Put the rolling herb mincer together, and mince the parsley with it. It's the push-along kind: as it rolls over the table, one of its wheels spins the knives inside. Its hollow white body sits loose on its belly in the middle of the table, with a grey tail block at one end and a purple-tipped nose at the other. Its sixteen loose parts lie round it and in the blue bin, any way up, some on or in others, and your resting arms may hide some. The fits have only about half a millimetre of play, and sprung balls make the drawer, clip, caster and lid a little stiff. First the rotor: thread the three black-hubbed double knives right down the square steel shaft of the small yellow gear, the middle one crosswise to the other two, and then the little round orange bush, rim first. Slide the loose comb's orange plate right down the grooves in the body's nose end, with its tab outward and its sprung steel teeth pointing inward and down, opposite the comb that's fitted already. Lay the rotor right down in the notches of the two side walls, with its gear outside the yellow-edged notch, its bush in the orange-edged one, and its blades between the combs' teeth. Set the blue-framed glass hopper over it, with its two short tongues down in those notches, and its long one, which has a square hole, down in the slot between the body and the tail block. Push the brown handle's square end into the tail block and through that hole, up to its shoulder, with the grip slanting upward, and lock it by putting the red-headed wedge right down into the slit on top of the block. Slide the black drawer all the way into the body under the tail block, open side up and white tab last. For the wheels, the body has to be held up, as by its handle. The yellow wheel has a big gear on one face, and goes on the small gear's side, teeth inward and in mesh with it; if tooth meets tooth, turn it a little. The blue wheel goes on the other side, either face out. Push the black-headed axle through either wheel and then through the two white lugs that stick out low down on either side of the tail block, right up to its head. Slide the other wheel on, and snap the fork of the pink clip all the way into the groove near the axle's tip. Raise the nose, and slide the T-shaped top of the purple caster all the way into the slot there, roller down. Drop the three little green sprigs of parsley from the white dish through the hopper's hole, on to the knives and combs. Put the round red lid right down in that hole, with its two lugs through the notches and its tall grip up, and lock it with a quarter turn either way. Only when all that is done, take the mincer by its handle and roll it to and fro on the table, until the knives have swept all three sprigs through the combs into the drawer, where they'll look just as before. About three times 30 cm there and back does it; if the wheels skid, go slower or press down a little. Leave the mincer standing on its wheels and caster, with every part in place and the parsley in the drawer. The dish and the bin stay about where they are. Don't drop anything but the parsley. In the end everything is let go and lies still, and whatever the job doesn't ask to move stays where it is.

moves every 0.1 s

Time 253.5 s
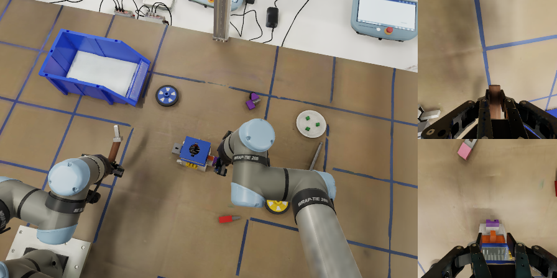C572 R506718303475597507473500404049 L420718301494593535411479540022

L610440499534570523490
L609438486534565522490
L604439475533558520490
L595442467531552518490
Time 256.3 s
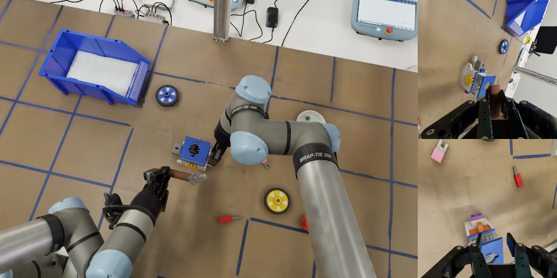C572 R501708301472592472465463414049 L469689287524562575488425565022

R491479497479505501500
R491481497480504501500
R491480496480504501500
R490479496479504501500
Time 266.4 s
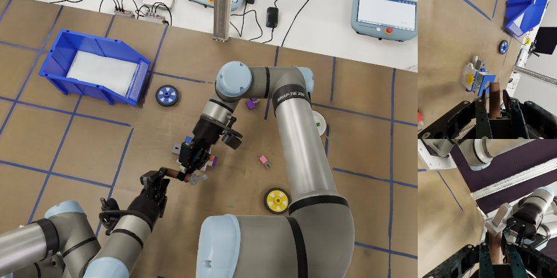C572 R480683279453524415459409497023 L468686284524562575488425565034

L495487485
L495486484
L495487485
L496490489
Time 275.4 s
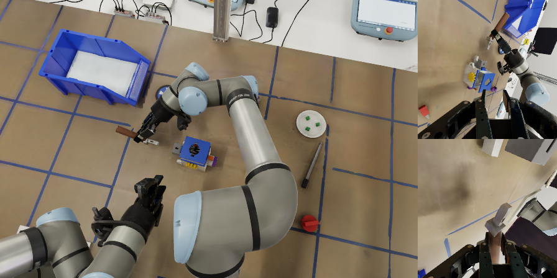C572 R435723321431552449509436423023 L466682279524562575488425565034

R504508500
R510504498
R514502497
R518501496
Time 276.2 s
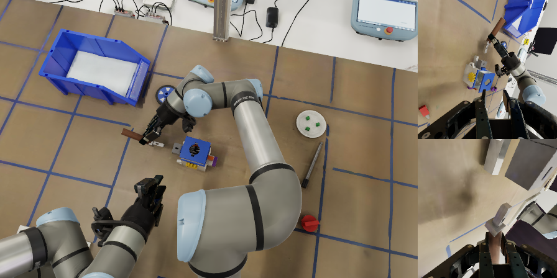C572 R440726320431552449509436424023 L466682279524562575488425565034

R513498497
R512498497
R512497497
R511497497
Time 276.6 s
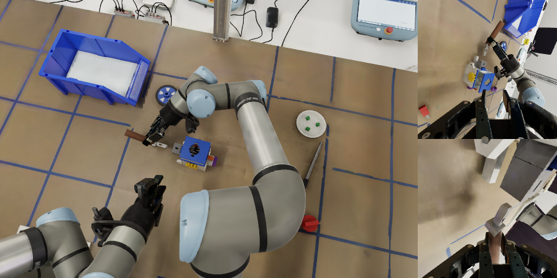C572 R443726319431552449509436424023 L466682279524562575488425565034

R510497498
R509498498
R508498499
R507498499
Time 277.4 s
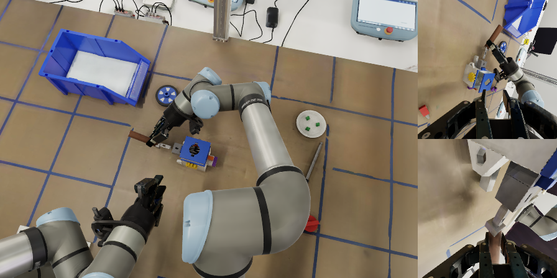C572 R446725318431552449509436424023 L466682279524562575488425565034

R506498499
R505498499
R505498499
R505498500
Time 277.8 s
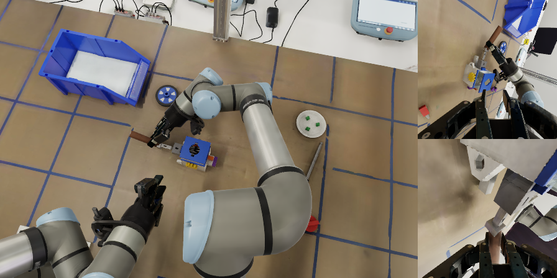C572 R447726318431552449509436424023 L466682279524562575488425565034

R504497500
R504497500
R504497500
R504498500
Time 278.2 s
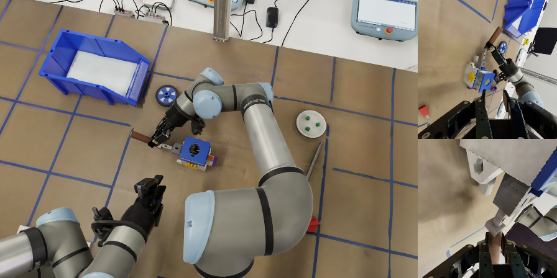C572 R448725318431552449509436424023 L466682279524562575488425565034

R505498500
R505498499
R505498499
R504498499
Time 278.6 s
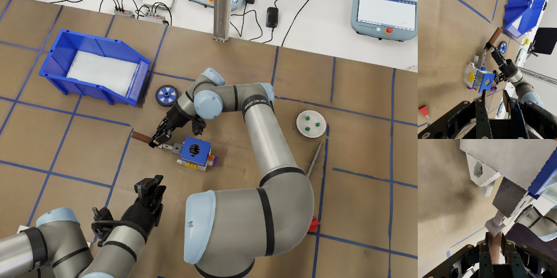C572 R448725317431552449509436424023 L466682279524562575488425565034

R504498500
R504498500
R504498500
R503498500
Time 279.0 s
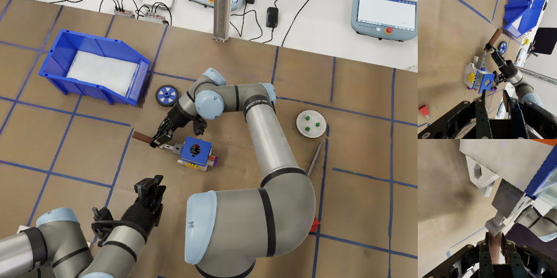C572 R449725317432552449509436424023 L466682279524562575488425565034

R502499500
hold
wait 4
R500499500499499500490
hold
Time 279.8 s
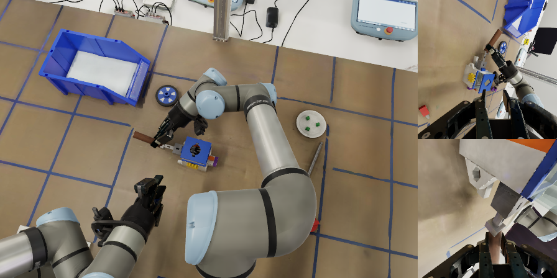C572 R450725317432552449509436424023 L466682279524562575488425565034

R500499499
R501501500
R501502500
R501502499
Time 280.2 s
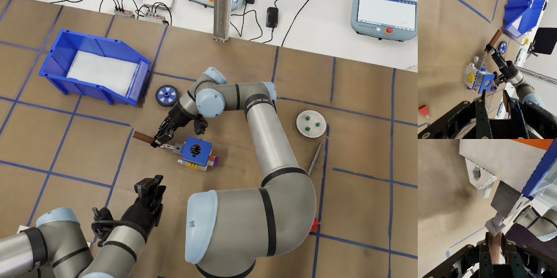C572 R450724317432552448509436424023 L466682279524562575488425565034

R500502499
R501501500
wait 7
R503500499
R506500498
R509500497
R508499496
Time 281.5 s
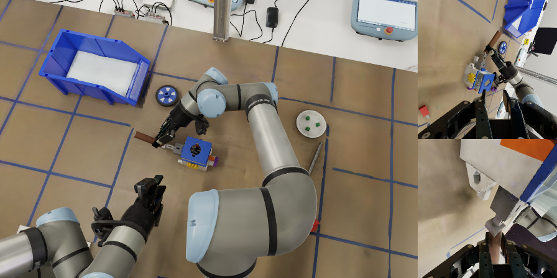C572 R451725317432552448509435424023 L466682279524562575488425565034

R509499496
R509499496
R508499496
R508499497
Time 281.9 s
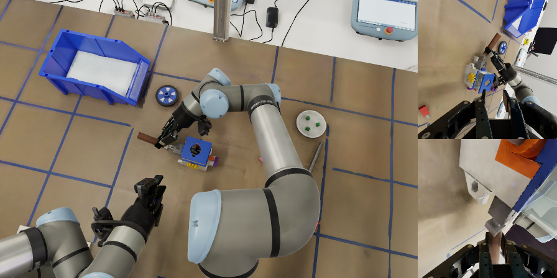C572 R454725316432552448509436424023 L466682279524562575488425565034

R507498497
R506498497
R505498497
R505498497
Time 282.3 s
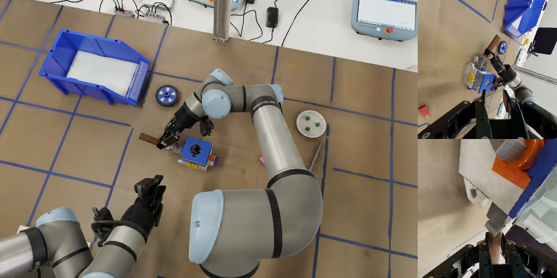C572 R455725316432552448509435424023 L466682279524562575488425565034

R505498498
R505498498
R504499498
R504499498500500501490
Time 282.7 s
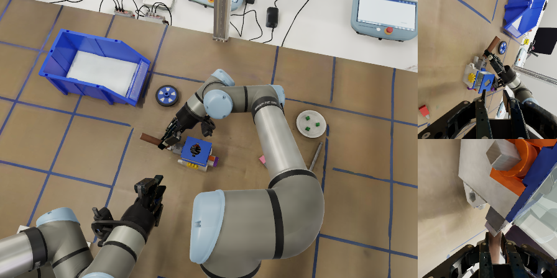C572 R456725316432552448509435424023 L466682279524562575488425565034

R504499498
R504498498
R504498498
R503499498
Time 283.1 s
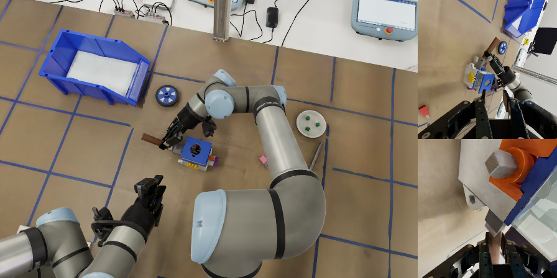C572 R457725315432551448509436424023 L466682279524562575488425565034

R503499498
R503499498
R503499498
R503499498
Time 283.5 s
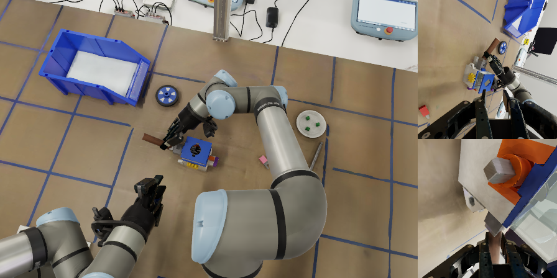C572 R458725315431551448510436424023 L466682279524562575488425565034

R503499498
R502499498
R502499498
hold
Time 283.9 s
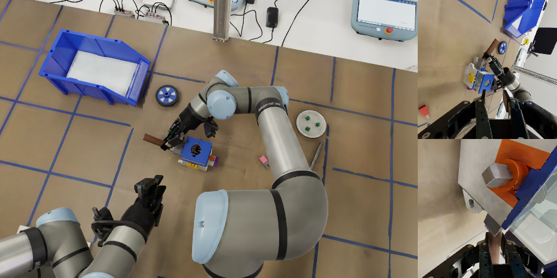C572 R459725315431551448510436424023 L466682279524562575488425565034

hold
hold
hold
hold
R499499500500500500519
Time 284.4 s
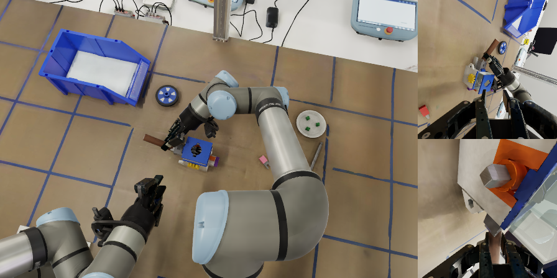C572 R459725315432551448510436424023 L466682279524562575488425565034

R499499501500500500519
R499499501500500500519
R499500501500500500519
R499500501501500500512
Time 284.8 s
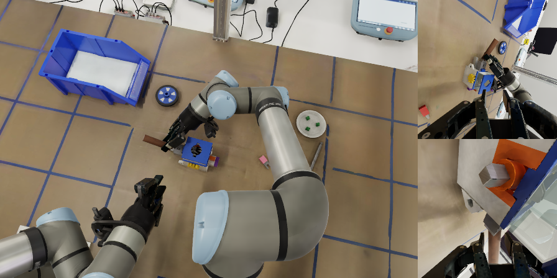C572 R459725315432551448510435424042 L466682279524562575488425565034

hold
hold
hold
hold
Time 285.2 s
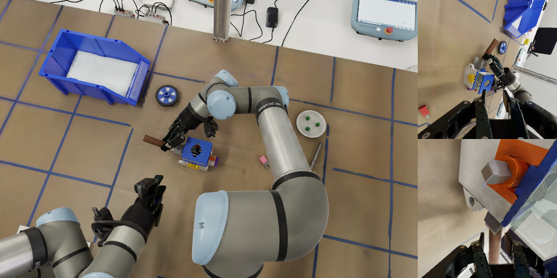C572 R459724315432551448510436424041 L466682279524562575488425565034

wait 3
R505497503
R509493506
R511492508
R514490511
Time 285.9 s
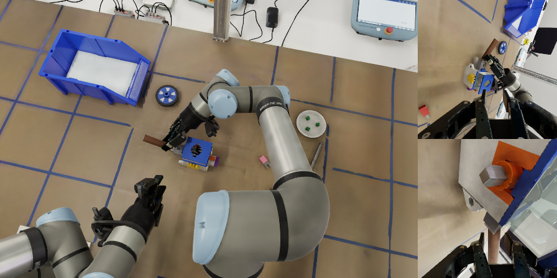C572 R460724315432551448510436424041 L466682279524562575488425565034

R515489512
R514490511
R515490512
R516490513
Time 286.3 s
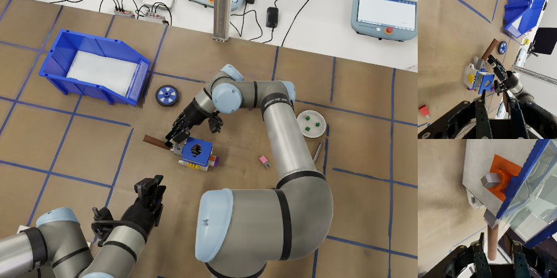C572 R463721318432551448510436424041 L466682279524562575488425565034

R515491512
R512493509
R508496506
R505498504
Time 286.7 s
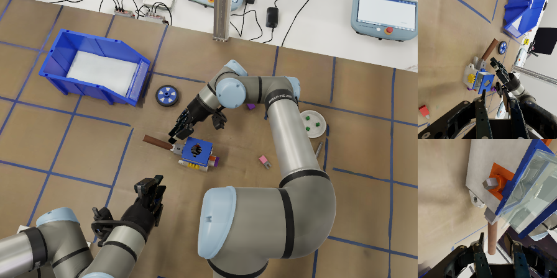C572 R466719320432551448510436424041 L466682279524562575488425565034

R503500502
R502501502
R502501501
hold
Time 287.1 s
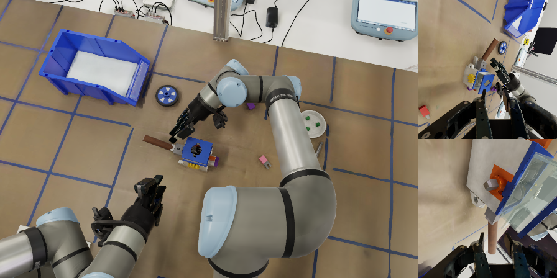C572 R466719320432551448510436424041 L466682279524562575488425565034

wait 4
R500494499
R500488499
R501482498
R501480498
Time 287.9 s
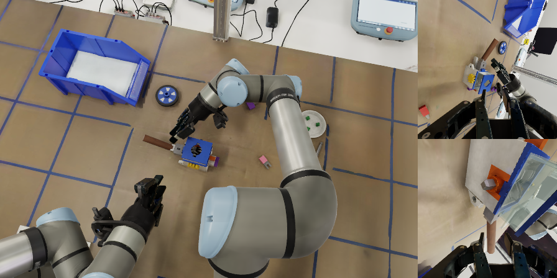C572 R467717320432551448510436424041 L466682279524562575488425565034

R503478496502499498500
R505478494503499498500
R506478492503499497500
R507478489503499497500
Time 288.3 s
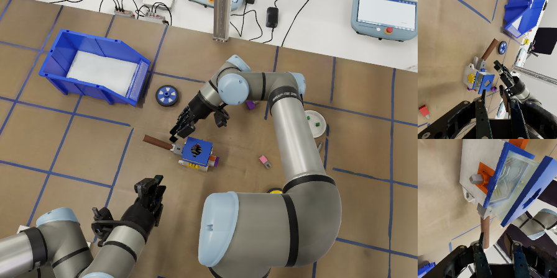C572 R468712319433553449509437423041 L466682279524562575488425565034

R508479489503499496500
R508479488504499496500
R508479488504499496500
R506483490503499497500
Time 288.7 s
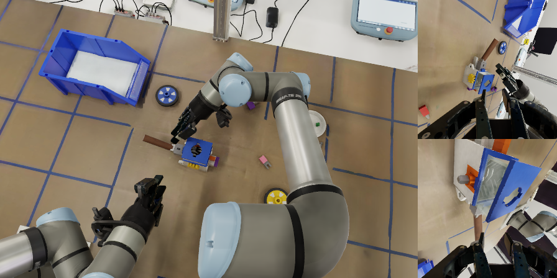C572 R469707316435557450508439421041 L466682279524562575488425565034

R508485489503499497500
R509486487504498496500
R510487485505498496500
R511487484505498495500
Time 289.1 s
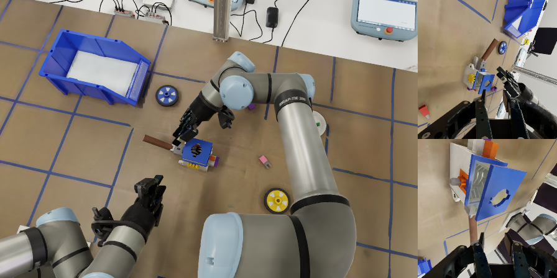C572 R471704314437560450508441419041 L466682279524562575488425565034

R512487483506498495500
R512487482506498494500
R513487482506498494500
R510489486504499495500
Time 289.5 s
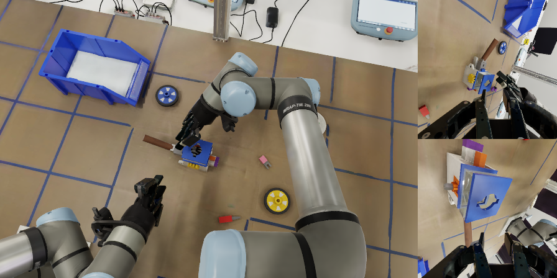C572 R474701310441565452506445417041 L466682279524562575488425565034

R511491485504498495500
R511492484505498495500
R512492483505498495500
R513492481506498495500
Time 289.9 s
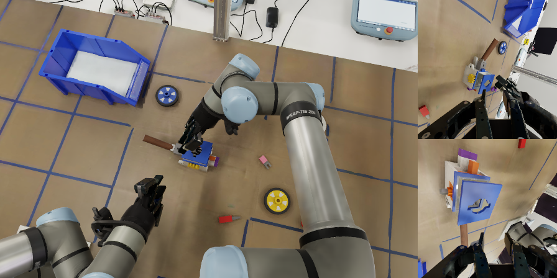C572 R477699306444569454506448415041 L466682279524562575488425565034

R514492481506498494500
R514493480506498494500
R513493481506498494500
R514494480506498494500
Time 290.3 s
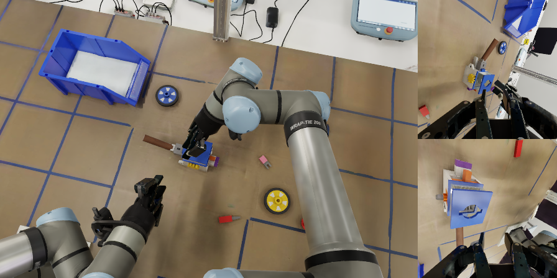C572 R480698302449574457505452412041 L466682279524562575488425565034

R514495480507498494500
R514496480507498494500
R514497480507497494500
R514497480507497494500
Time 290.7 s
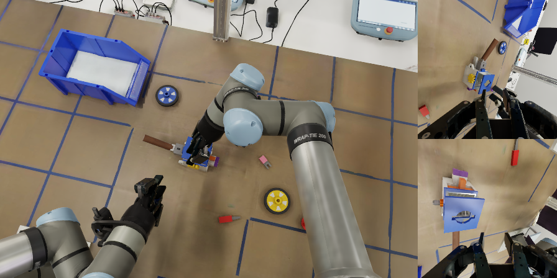C572 R484697297453579460504457410041 L466682279524562575488425565034

R515497479507497494500
R513497481506498494500
R514498481506498494500
R514499481506498494500
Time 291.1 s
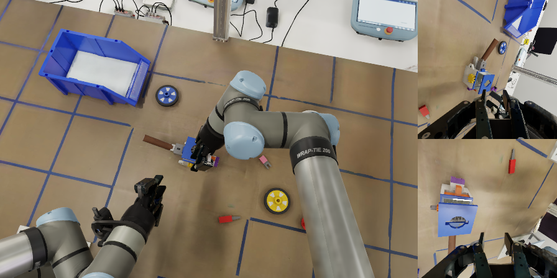C572 R487696292458583463504462408041 L466682279524562575488425565034

R514499480506498494500
R514500480506498494500
R514500479506498494500
R515500479507498493500
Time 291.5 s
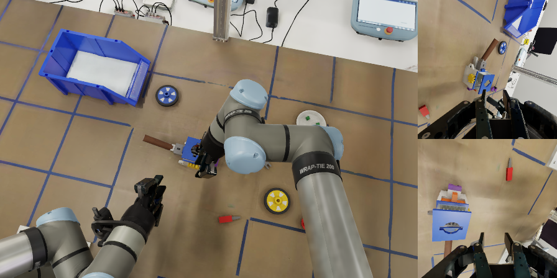C572 R491696288463587467504466406041 L466682279524562575488425565034

R513500481506498494500
R513501481506498494500
R513502481506498494500
R514503481506497494500
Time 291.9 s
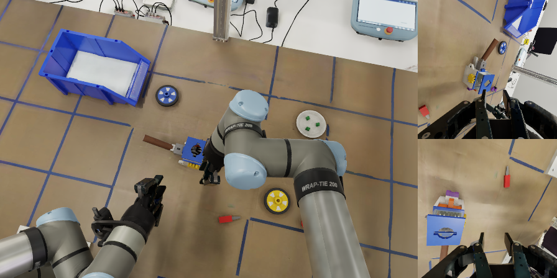C572 R494697283468590471504471405041 L466682279524562575488425565034

R514504480507497494500
R515504480507497494500
R515504480507497494500
R513503481506498494500
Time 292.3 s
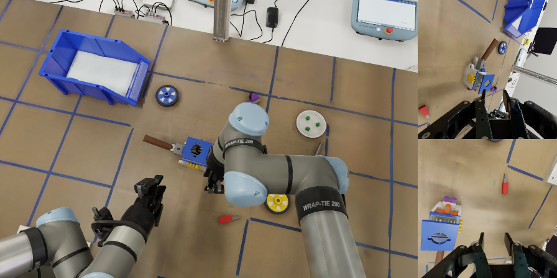C572 R497698279473593475505476403041 L466682279524562575488425565034

R513504481506498494500
R513505481506498494500
R513507481506498494500
R514507480506498494500
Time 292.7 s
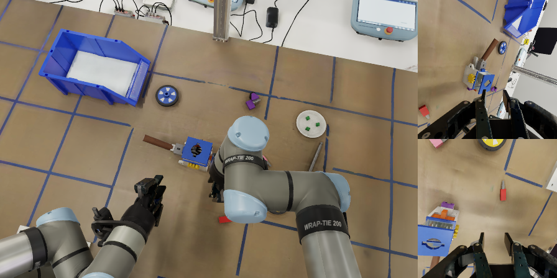C572 R501699274479595479506480402041 L466682279524562575488425565034

R514508480506497494500
R514508480506497494500
R514508481506497494500
R513509481506498494500
